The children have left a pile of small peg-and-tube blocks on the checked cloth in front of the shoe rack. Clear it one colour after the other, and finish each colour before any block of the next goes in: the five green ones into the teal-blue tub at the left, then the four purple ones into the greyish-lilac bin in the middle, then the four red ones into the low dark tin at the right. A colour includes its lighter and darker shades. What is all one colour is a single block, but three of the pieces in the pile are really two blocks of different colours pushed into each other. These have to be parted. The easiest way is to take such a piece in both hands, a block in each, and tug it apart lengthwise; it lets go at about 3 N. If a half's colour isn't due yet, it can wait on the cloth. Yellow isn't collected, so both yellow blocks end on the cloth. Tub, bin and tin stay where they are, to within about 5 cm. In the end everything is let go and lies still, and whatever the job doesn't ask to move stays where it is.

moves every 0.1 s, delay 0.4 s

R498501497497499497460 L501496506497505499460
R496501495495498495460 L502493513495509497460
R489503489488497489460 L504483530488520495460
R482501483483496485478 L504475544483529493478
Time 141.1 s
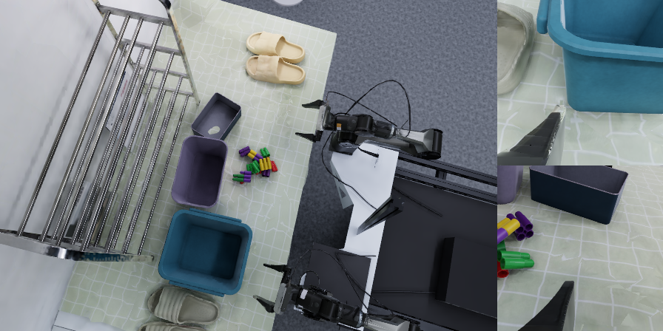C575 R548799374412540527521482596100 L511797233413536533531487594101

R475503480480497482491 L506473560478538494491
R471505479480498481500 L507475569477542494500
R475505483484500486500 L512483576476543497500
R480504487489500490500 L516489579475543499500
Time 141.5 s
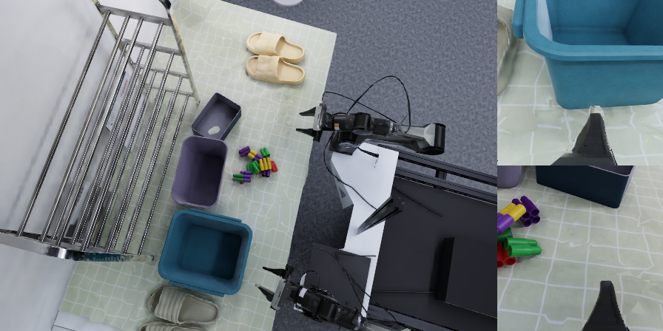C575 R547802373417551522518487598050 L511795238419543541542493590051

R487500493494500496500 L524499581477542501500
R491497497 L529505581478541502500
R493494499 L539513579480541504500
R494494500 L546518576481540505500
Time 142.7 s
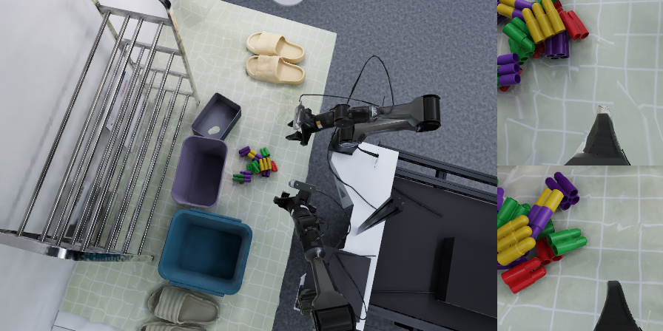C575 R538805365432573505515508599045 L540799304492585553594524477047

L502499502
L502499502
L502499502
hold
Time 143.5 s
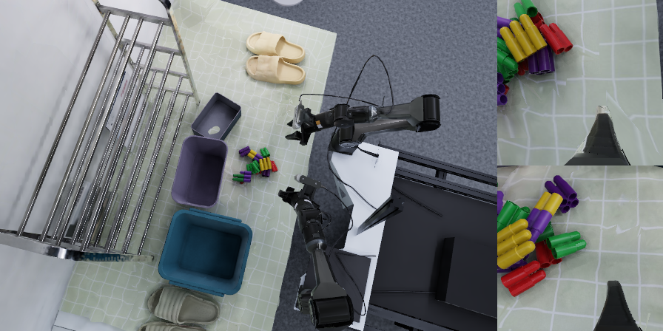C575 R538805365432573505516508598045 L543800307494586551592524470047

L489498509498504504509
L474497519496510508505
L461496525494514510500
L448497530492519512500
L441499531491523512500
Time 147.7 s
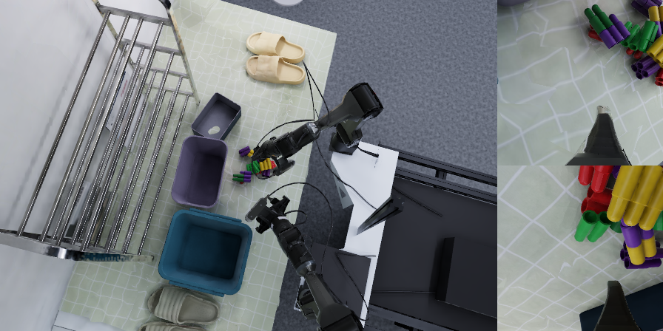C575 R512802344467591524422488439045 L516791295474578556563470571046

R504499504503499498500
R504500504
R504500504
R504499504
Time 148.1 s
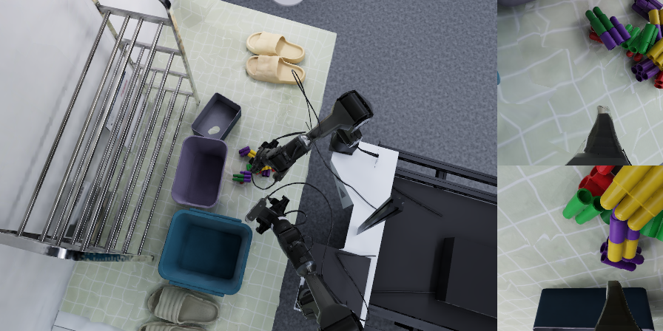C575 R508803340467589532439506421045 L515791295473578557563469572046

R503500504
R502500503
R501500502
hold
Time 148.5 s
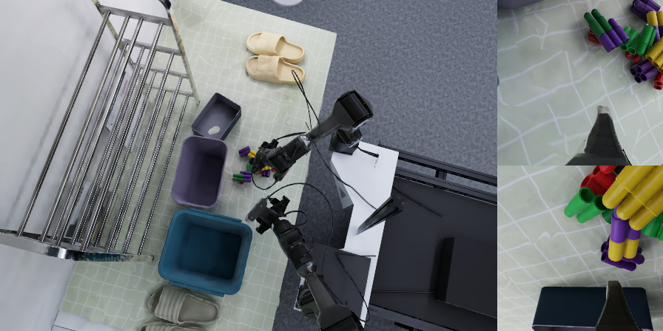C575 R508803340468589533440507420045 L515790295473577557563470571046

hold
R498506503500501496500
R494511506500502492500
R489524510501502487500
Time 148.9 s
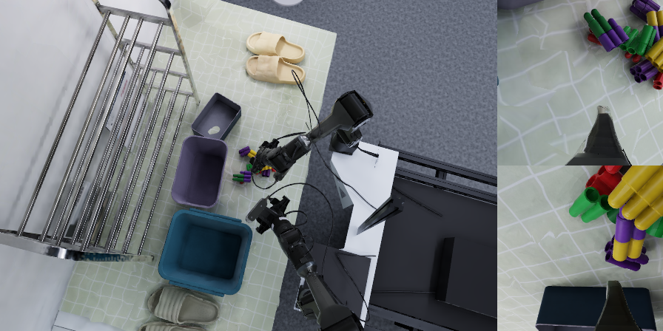C575 R509803341468589534440509421045 L516790295473577557563470571046

R486534514501501484500
R488539516501500487500
R491540516501499491500
R493530511500500496500
R494522506499501500500
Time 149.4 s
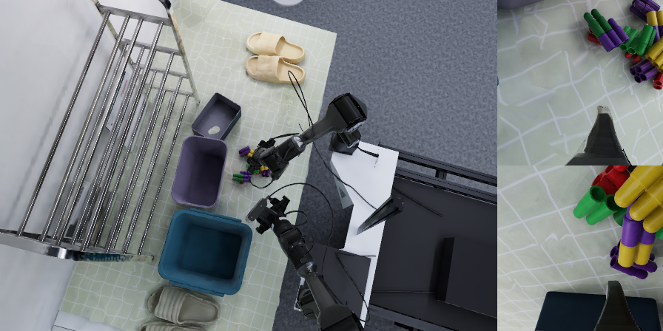C575 R507807343477591535441516421045 L516790295473577557563470571046

R497512504
R498507503
R499505502499502500460
R499504502499502500460
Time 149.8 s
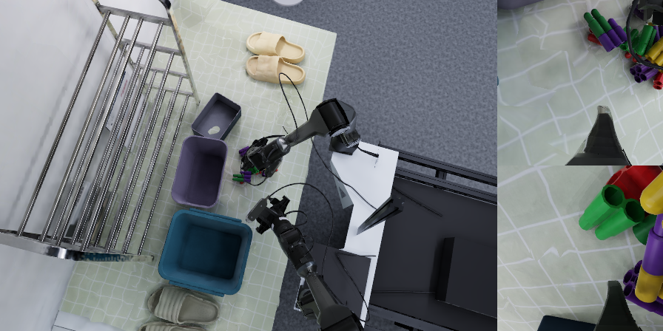C575 R504818347486592537443523421045 L516790295473577557563470571046

R499504502499502500470
R499504501499501500472
R498500502500500500472
R496496503500498499472
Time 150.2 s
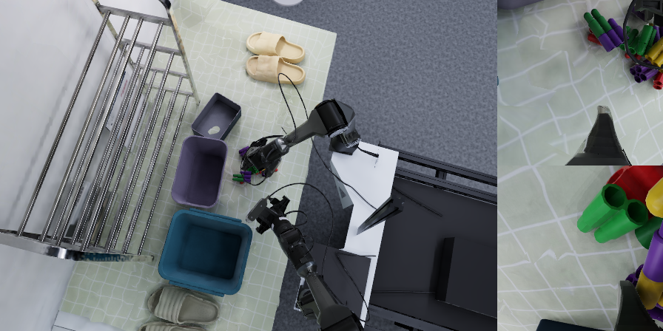C575 R504819348486592537443523421030 L516790295473577557563470571046

R494485507500498501490
R491474511500499503490
R492460510499499506490
R494449508499500509490
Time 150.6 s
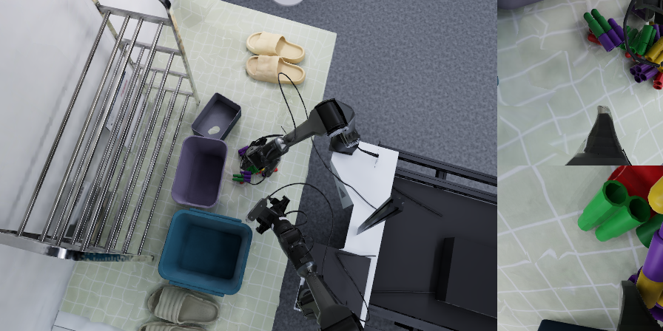C575 R504819349486592537442523421029 L516790295473577557563470571046

R497452504499499509490
R499460501500500508490
R500474500500499505490
R499483499501499503490
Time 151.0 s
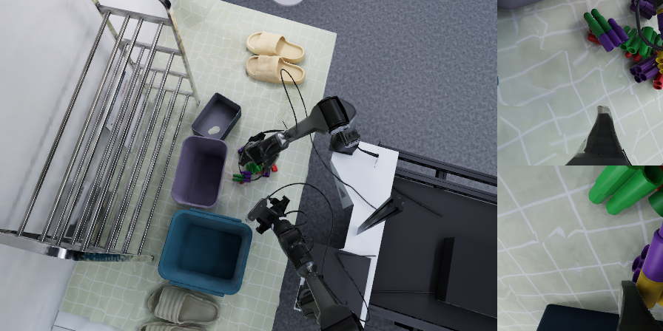C575 R501814352483592536442520421029 L516790295473577557563470571046

R499488499
R499489499
R499489498
R499489498
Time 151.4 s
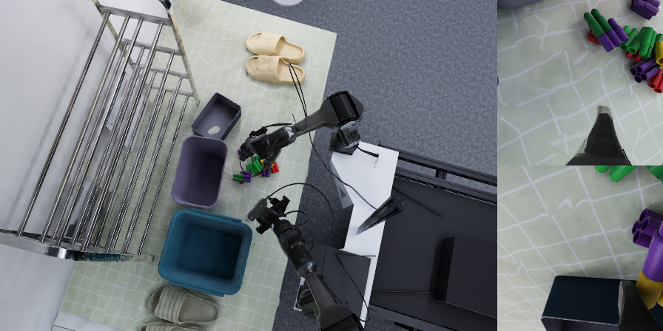C575 R501805353477591536441516421029 L516790295473577557563470571046

R499491498
R500494499
R500498499
hold
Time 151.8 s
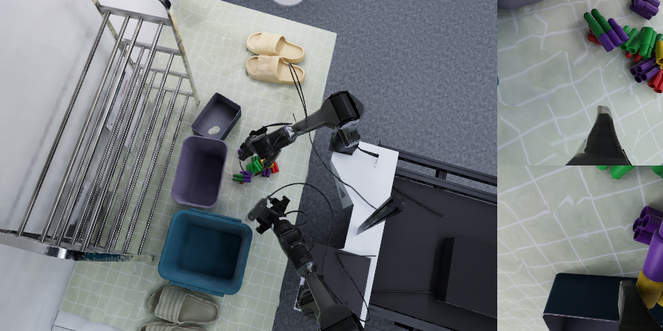C575 R501804353477590536441516421029 L516790295473577557563470571046

hold
hold
hold
R504503503498506500490 L498495493499502503500
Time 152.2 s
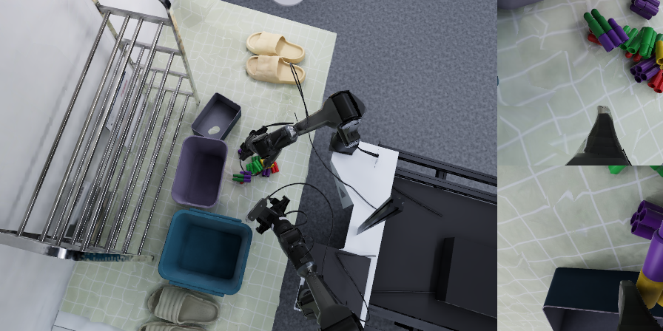C575 R501802352475590536441516421029 L516790295473577557563470571046

R509506507497511501490 L495490486498504506500
R520513514495526502490 L493483472495507511500
R532520519492538502490 L491479461491510515500
R542526523491550502490 L493482463491509514500
R549528523490557501490 L495487468492508511500
R552529520492560501490 L497495480494505506500
R554528517493561501490 L498500489496502503500
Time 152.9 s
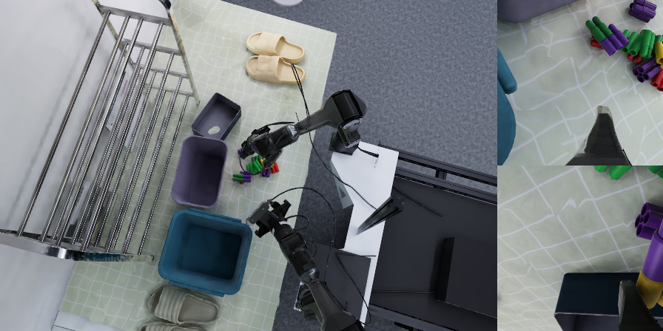C575 R503803354478590537431512429029 L514786291469575558569476568046

R554528513495561501490 L500502496
R553528510497561501490 L500502498
R548529505498559502490 L499502498
R542529501499557502490 L499501498
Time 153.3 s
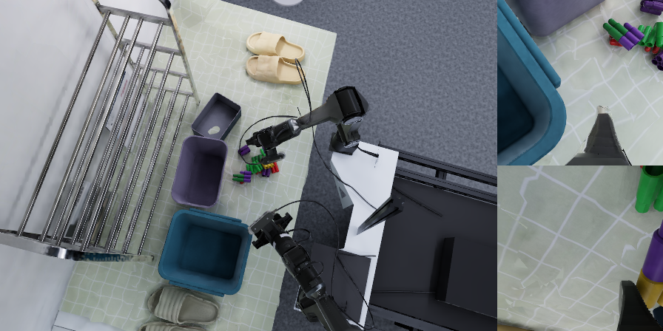C575 R517810361497593537402505479029 L513781282465575556577489563046

R534526498500549503490 L500501498
R528524496500543502490
R520518496500531501490
R514513497500522501490
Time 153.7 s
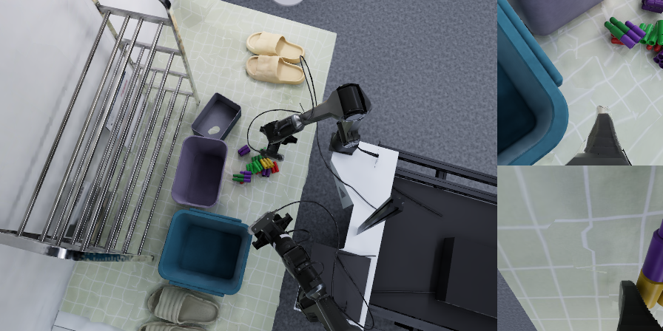C575 R533818365518594531409504542029 L513781282465575555577490563046

R509509498500513500490
R507507499499508500490
R505506500499505499490
R505506500499504499490
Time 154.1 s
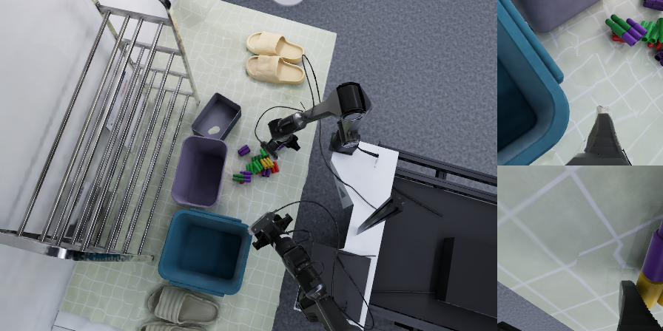C575 R541823364526594523434500575029 L513781281465576555577490563046

R504505499499503499490
R504505499499503499490
R504505500
R503504500
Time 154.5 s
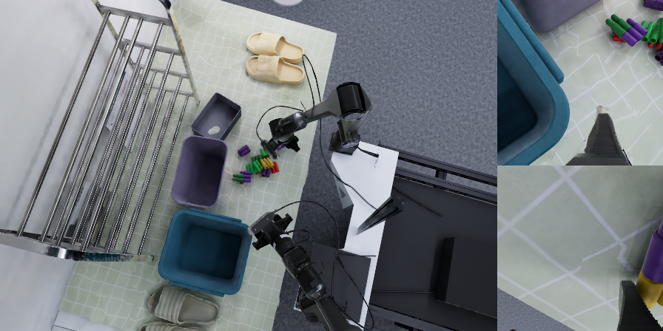C575 R542824364527594522439499579029 L513781281465576555577490563046

R502502500
hold
hold
hold
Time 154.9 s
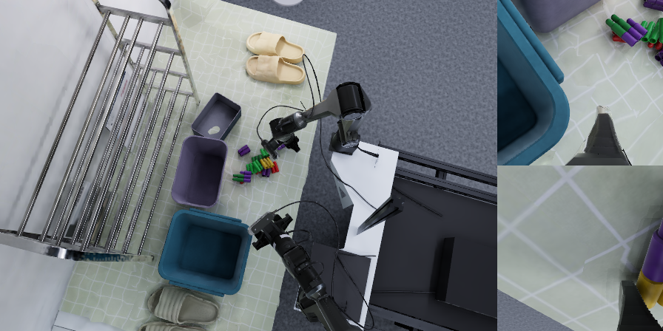C575 R543825364528594520440500580029 L513781281465576555577490563046

R500500500500500500515
R500500500500500500515
R500499500500500500513
hold
R498494499
R497489498
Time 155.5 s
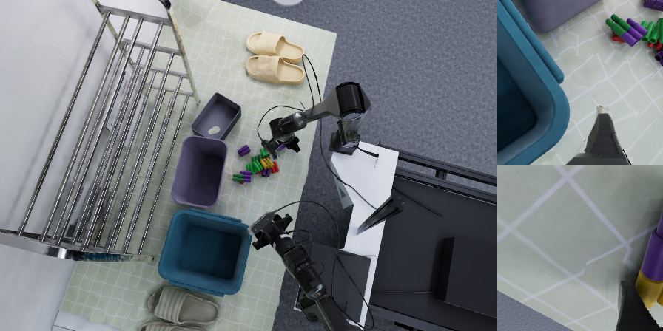C575 R543825364528594520441500581035 L513781281465576555577490563046

R487479491502503504500
R477471483503506508500
R463467469504512516500
R454467459505517521500
R449468450504521525500
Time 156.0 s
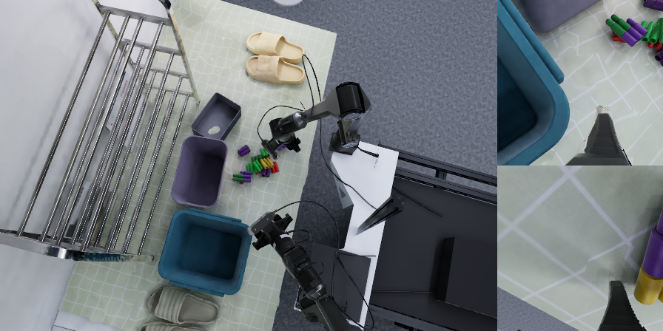C575 R543824364529594520441501581042 L513781281465576555577490563046

R447468446503523526500
R449471443502525526514
R451473441500525526514
R457477443498524525508
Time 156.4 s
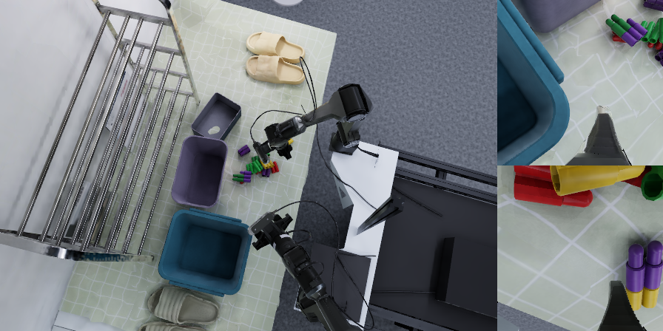C575 R531816354516596521455488588042 L513781281465576555577490563046

R462479446497522524500
R472483458497516519500
R479486468498511514500
R487490482499505509500
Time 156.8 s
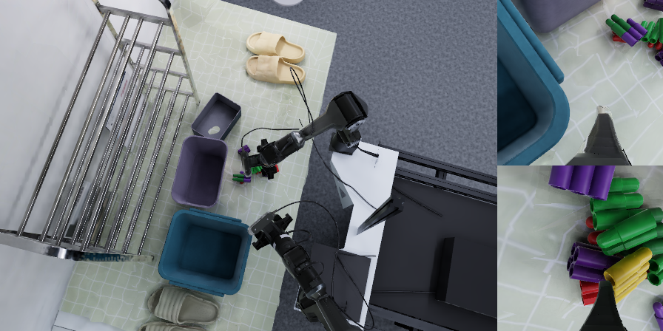C575 R515808335495598521485478596056 L513781281465576555577490563046

R492492490500502505500
R495493495500500503500
R495493496500499503500
R496494496500499503500
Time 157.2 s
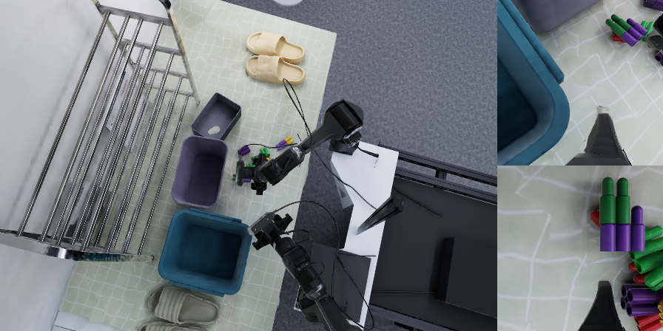C575 R508805323482596522508479597057 L513781281465576555577490563046

R496494496500499503500
R497495497
R498496499
R499498500
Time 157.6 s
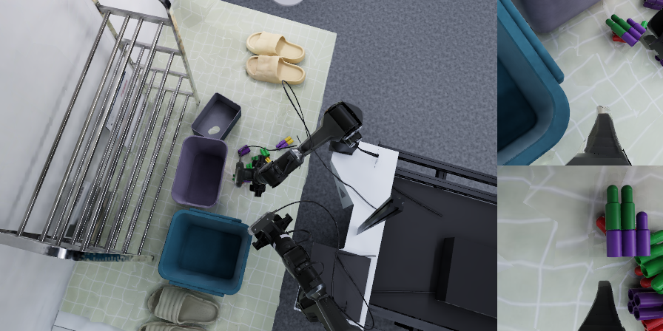C575 R507805322480595522510479597057 L513781281465576555577490563046

hold
hold
hold
R498507501499499499500
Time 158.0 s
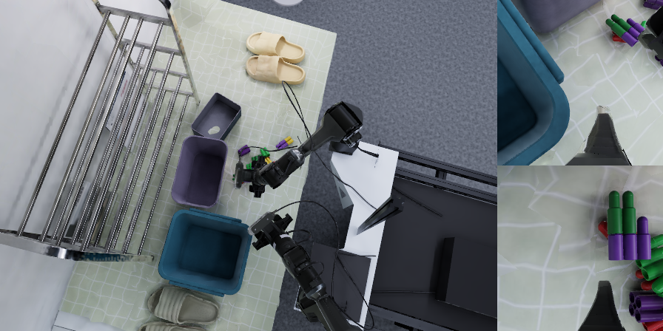C575 R506804321478595522509479597057 L513781281465576555577490563046

R496516503499499497500
R491529508500499497500
R488542512502499496500
R490546514502500497500
R493544513501501497500
R496533511
R498524509
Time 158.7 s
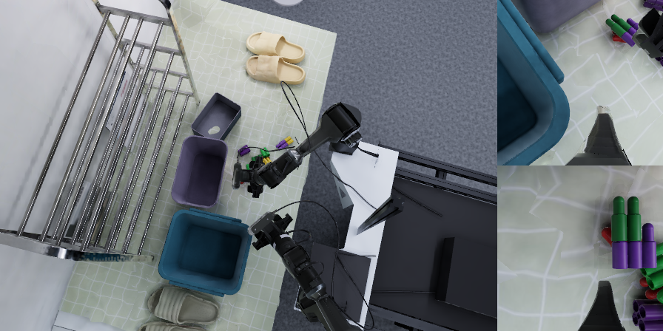C575 R504807321478595522508480598057 L513781281465576555577490563046

R500515507
R501510506
R501507505501501499460
R502507505501501499460
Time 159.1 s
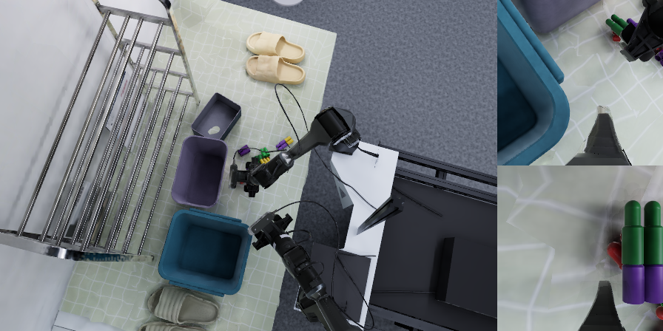C575 R501819324480595522508479597057 L513781281465576555577490563046

R502506504500501499460
R502505504500501499460
R503500502501500499460
R503494500501500498460
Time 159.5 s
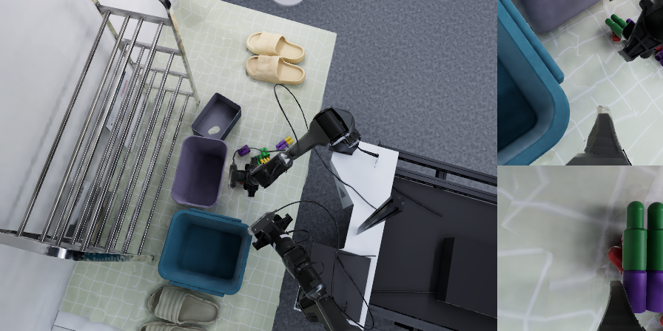C575 R501820324480595522508479597042 L513781281465576555577490563046

R504481499501500499490
R503468498500500501490
R502455496499500503490
R500446493497499505490
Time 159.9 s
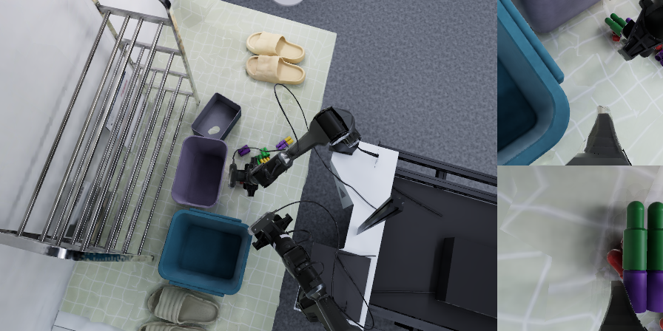C575 R500820325479595522508479598042 L513781281465576555577490563046

R500451493497499505490
R502460492497499504490
R502473492498499503490
R501482492498498502490
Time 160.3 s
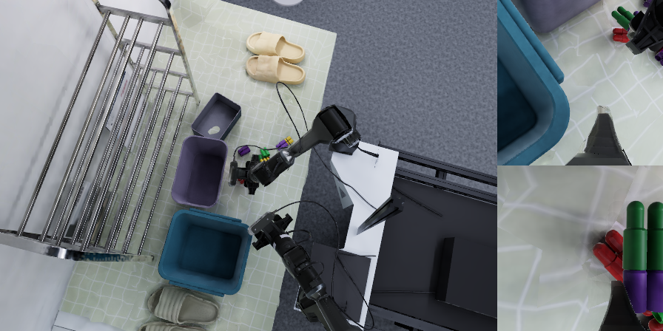C575 R501814326480595524510478597042 L513781281465576555577490563046

R501486492498498502490
R500487493498498502490
R500487493498499502490
R500487493498499502490
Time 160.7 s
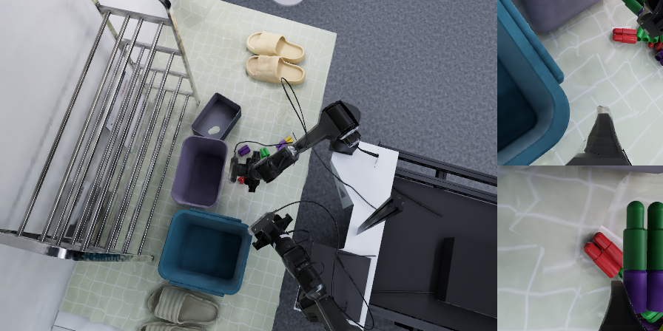C575 R501805326478595523511479597042 L513781281465576555577490563046

R500489494498499502490
R500494496
R500497498
hold
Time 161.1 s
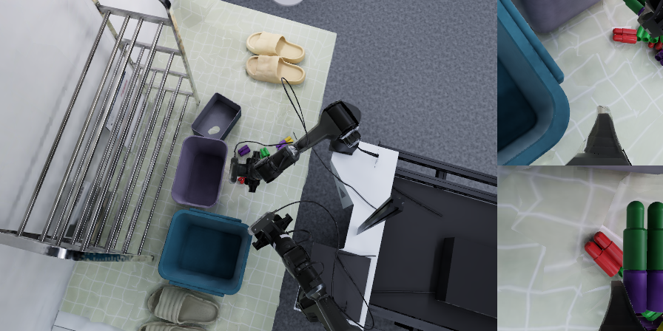C575 R501804325477595522510480597042 L513781281465576555577490563046

hold
hold
hold
R506496497496498499490
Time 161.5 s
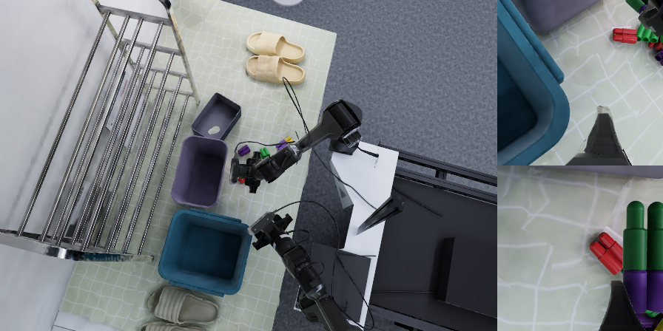C575 R501802324476595521510481598042 L513781281465576555577490563046

R512491494492497499490
R526478487482493499490 L501497503503497496490
R537470483474491498490 L503494507506494492490
R544458477466488502490 L507486516513486481494
R547451473461487506490 L510479524519480472500
R544448474463488510490 L514473531523475462500
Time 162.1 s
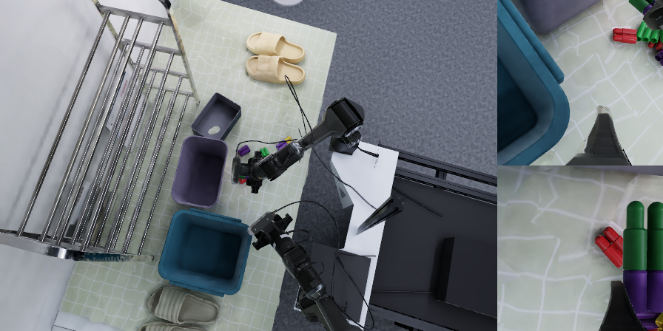C575 R504799322476596515507487599042 L513781281465576555577490563044

R539448477465489513490 L517469535525473457500
R527460484474493511490 L518467535523475456500
R517472490481496509490 L517467533521477457500
R506487495490499505490 L514474526516484466500
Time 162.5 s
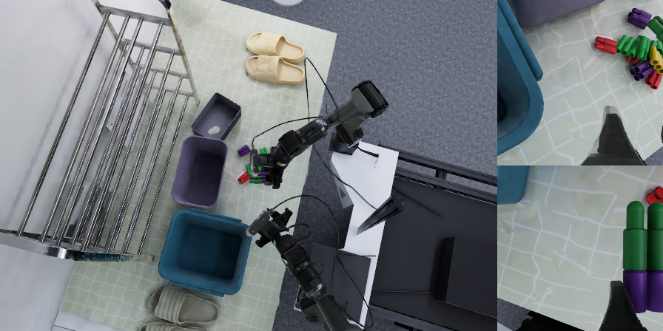C575 R519784315474593476494523597042 L515776286471574561562466571036

R500497499495501503490 L511481519511489474500
R497502501 L506491511506494485500
R496503502 L502497507503497493500
R495503502 L500500504501499497500
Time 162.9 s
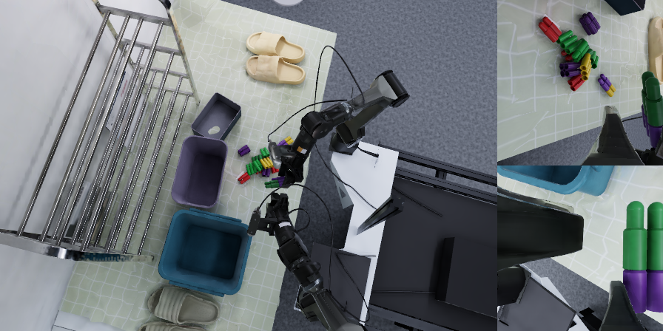C575 R529770309468579448481548585042 L520765296484567573517429569036

R495503502 L499501503
R496502501 L499501503
R498502501 L499501503
L499500503
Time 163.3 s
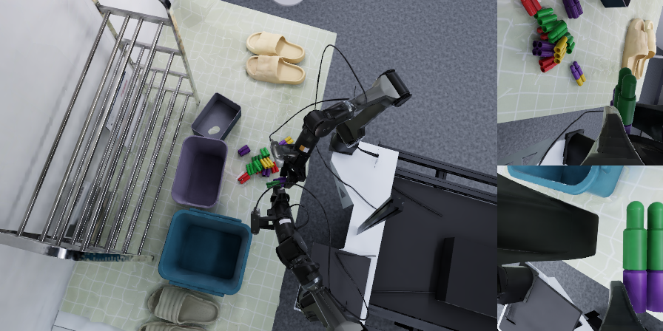C575 R530769309467577446480550584041 L522762299489564576500423564036

L499499502
hold
hold
hold
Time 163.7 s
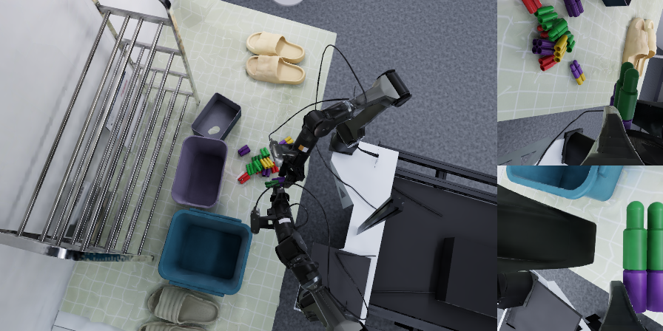C575 R529770309466577446481551584041 L522762300490564576499423564036

hold
L500505504500501501500
L500509509500502502500
L498515517
L497521522
L499521520
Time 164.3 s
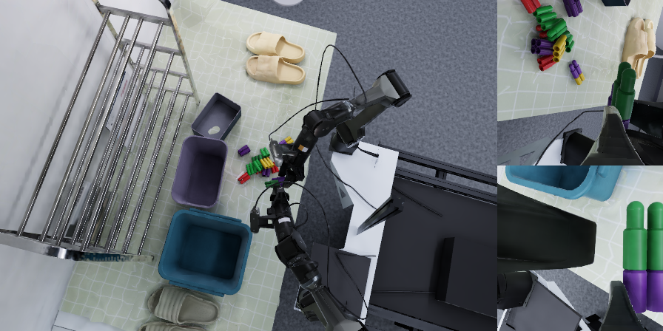C575 R529770309466577446481551584041 L522762300490564576499423564036

L500519515
L502512508
L503508503
L504506500499501500464
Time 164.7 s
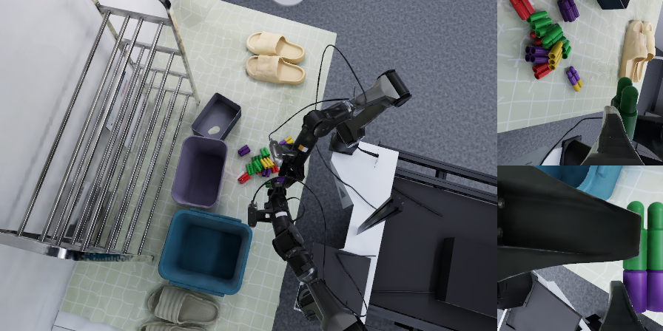C575 R529770309466577446481551584041 L520765306489563577501423563036

L504506500499501500464
L504506499499501500479
L505503500499501500487
R503502499501499498490 L500500500500500501487
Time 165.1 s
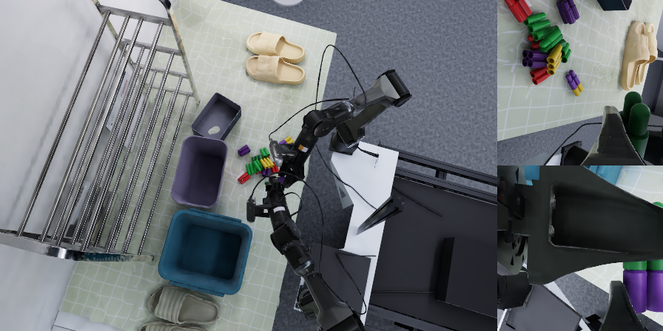C575 R529770309466577446481551584041 L519768309489563577501423563029

R506503499501498496490 L495496500501498501487
R509505499501497494490 L491493500502497502490
R513507499502497492490 L488492501503496504490
R515507499502496492490 L483491500503495505490
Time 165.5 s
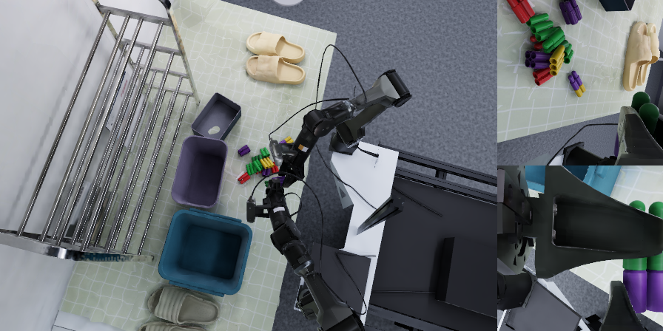C575 R529770310465577446481551584041 L519769308488563577501423564014

R516508499503497492490 L478490500503495505490
R516507499502497493490 L474489500503496505490
R517507499502497493490 L470488499503496505490
R516507499502496494490 L474488499503496505490
